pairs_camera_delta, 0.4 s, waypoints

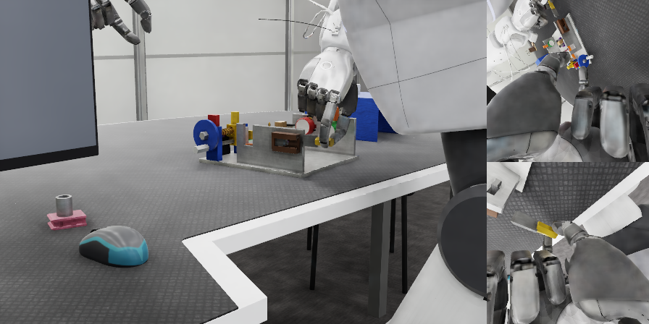R 156 -33 1065, -8 98 20, 70 -9 71, 10, tips -46 -88 191, -46 -107 193, -28 -79 94, -8 -80 88, 11 -86 81. L -170 -212 984, 66 72 21, -63 38 68, 24, tips -48 82 190, -47 115 190, -26 85 90, -5 87 85, 13 92 75. Camera 251, 0 -98 -20

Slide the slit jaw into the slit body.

R: position x=-2 y=+5 z=+3 rotation rx=+0.0 ry=-0.1 rz=+0.0 grip=-10 thumb thumb_x=+0 thumb_y=+0 thumb_z=+0 index index_x=+0 index_y=+0 index_z=+0 middle middle_x=+0 middle_y=+0 middle_z=+0 | L: position x=-1 y=+0 z=+0 rotation rx=-0.1 ry=-0.2 rz=-0.1 grip=+3 thumb thumb_x=+0 thumb_y=+1 thumb_z=+0 index index_x=+0 index_y=-1 index_z=+0
